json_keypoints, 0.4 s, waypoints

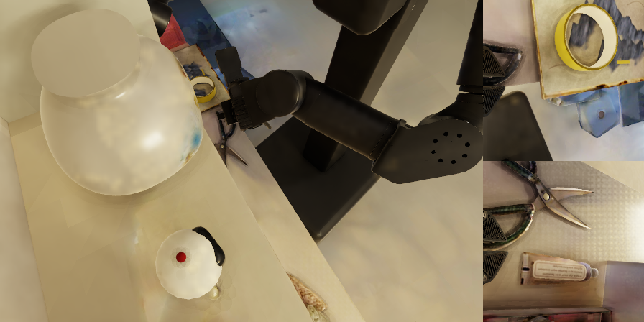R 407 -113 21, 5 63 -78, 100 -8 0, 9. L 267 -88 19, -20 -49 -85, -93 38 0, 9. Camera 573 316 719, -29 -36 -89, -74 67 -3
{"right": {"points": [400.9, -188.7, 113.6, 392.3, -111.9, 20.6, 421.1, -114.2, 20.6]}, "left": {"points": [291.4, -29.1, 120.6, 253.6, -82.0, 18.7, 280.6, -93.0, 18.6]}}

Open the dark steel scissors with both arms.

{"right": {"points": [400.4, -191.5, 120.2, 384.6, -114.3, 27.1, 428.4, -117.9, 27.0]}, "left": {"points": [293.3, -27.0, 125.3, 248.2, -77.5, 23.8, 289.1, -94.2, 23.5]}}
